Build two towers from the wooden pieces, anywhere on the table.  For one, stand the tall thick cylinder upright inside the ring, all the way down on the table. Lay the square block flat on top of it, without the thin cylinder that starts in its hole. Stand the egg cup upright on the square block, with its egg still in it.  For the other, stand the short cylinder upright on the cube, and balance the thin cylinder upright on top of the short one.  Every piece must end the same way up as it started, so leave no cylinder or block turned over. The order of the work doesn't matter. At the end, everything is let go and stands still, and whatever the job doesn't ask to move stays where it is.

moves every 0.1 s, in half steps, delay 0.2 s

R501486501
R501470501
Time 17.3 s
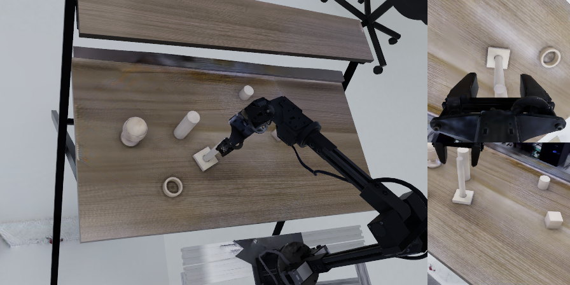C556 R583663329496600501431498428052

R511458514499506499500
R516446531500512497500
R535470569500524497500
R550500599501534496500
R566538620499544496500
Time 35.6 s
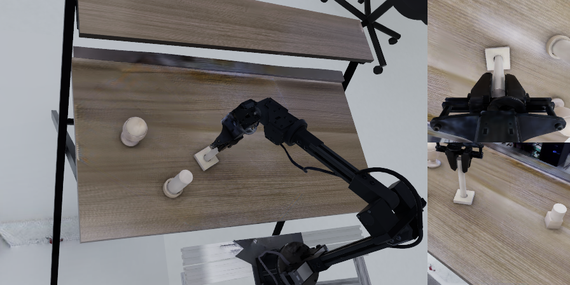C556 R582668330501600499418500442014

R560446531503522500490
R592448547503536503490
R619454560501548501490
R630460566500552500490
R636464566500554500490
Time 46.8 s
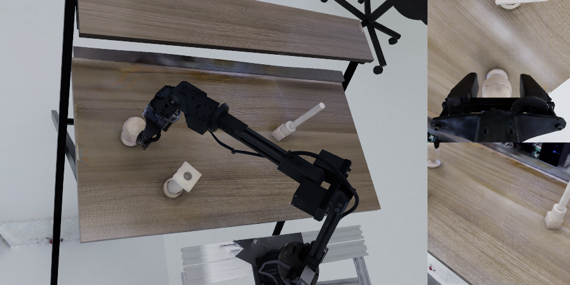C556 R544671330500600500440500420051

R501508501500498500500
R503516503
R500526503
R500534500
R496532504500496500500
R490528507501496501500
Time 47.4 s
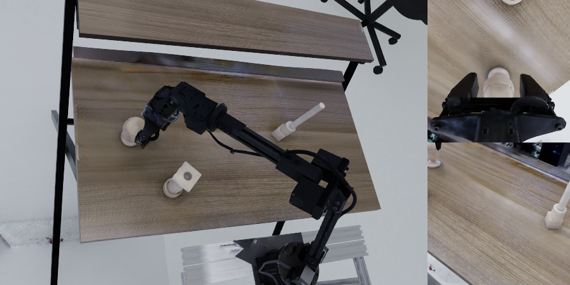C556 R543675331499600501440500420051

R486520511500498500500
R484514512497498497500
R478508515
R477506514
R480502511
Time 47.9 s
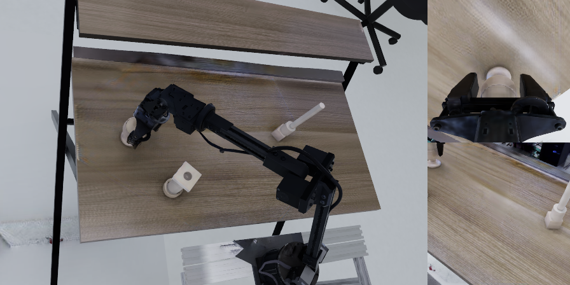C556 R540680334499600501440500420051

R484502510
R490500504
R494500500
R499502499499500499460
R499500499500500500460
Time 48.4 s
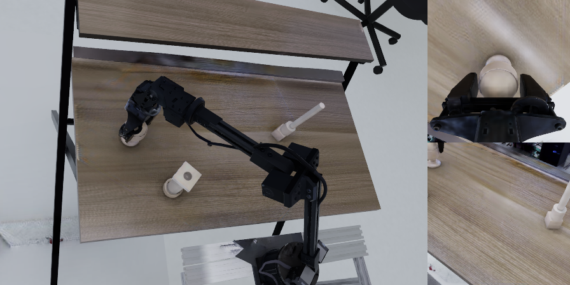C556 R537680336499600501440500420051

R500500497499498499460
R499500496499498499460
R499500496499498499460
hold
R497484497500498500490
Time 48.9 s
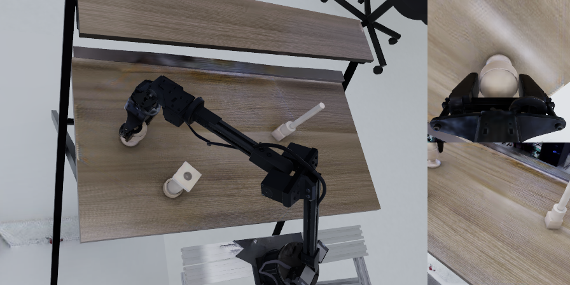C556 R536680336499600501440500420048

R497466497500500503490
R502434493
R506404486503498503490
R529386464504494504490
R552386442501492504490
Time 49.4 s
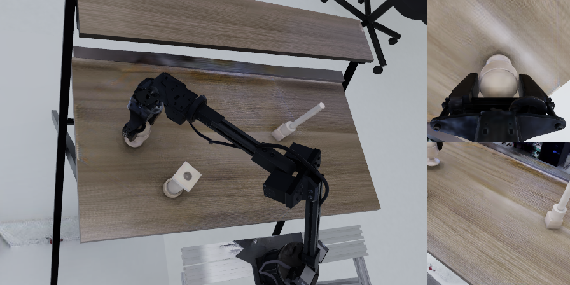C556 R538672335502600499440500420048

R572402419501490504490
R574418410504490507490
R571444412504492507490
R565460421504494507490
R543490447503496506490
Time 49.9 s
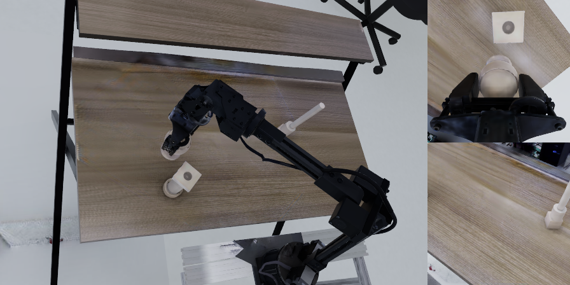C556 R555652317501600499444500417048

R522512468503496506490
R506520486
R500518492500500500490
R496506496
R497502497
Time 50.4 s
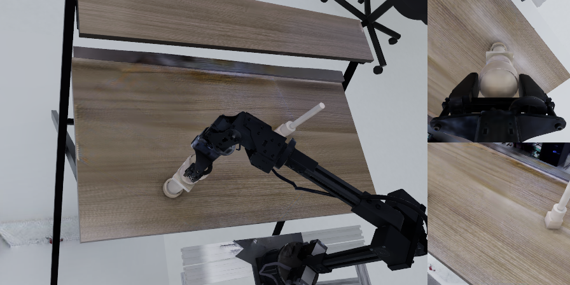C556 R562654310500600500446500416048

R496500499
R496500499
R496498499
R497498497
hold
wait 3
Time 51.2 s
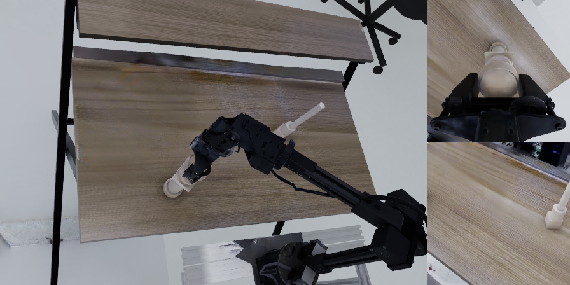C556 R562654310500600500446500416048

R501504501
R506508503500498500490
R504508501
R501508501
R500504503500500500514
R501502501499500499505
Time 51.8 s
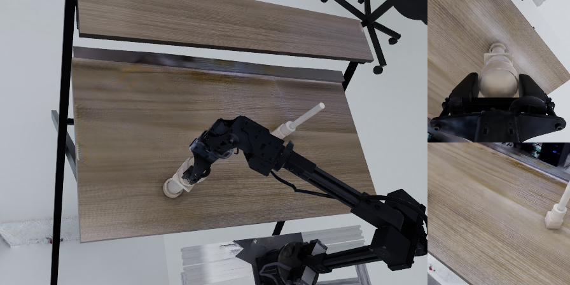C556 R562655310500600501446500416048

R503484503
R504468501
R507450496
R510434493
R524440485
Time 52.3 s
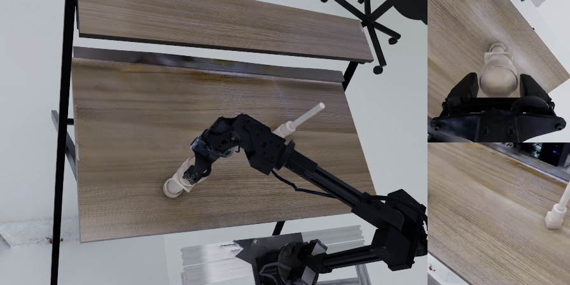C556 R562651309501600500446500416051

R539454477
R533472479
R523488486
R513498493
R507500496
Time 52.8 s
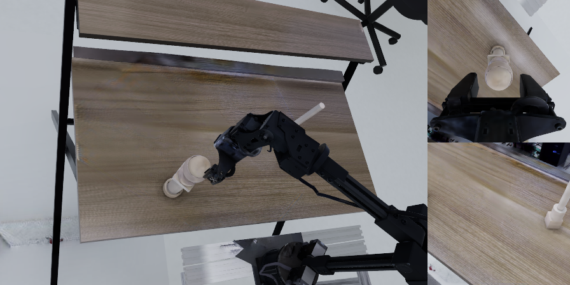C556 R567641306498600501446500416051

R506500497
R504500499
R504498499
R504498499
hold
hold
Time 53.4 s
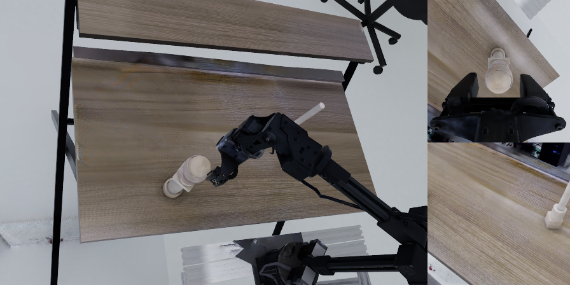C556 R568641306499600501446500416051

hold
hold
hold
hold
hold
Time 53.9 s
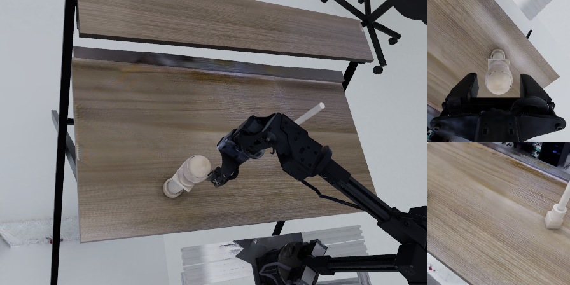C556 R568641306499600501446500416051

hold
hold
hold
hold
hold
